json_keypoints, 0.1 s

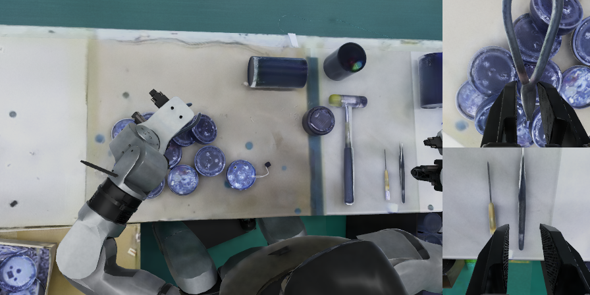R 39 -393 69, 11 -2 -99, -33 -94 -2, 25. L 287 88 83, 8 -30 -95, -91 -41 6, 16. Camera 212 137 863, 3 -18 -98, -35 -92 16
{"right": {"points": [25.4, -390.9, 187.8, 46.6, -371.6, 69.1, 31.6, -414.2, 68.1]}, "left": {"points": [277.7, 124.8, 196.8, 270.4, 80.9, 83.9, 303.3, 95.7, 81.9]}}

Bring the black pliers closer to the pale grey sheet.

{"right": {"points": [25.5, -390.9, 187.8, 46.7, -371.1, 69.1, 31.5, -414.5, 68.1]}, "left": {"points": [274.0, 50.0, 187.2, 259.1, 14.4, 73.1, 279.1, 14.6, 72.2]}}
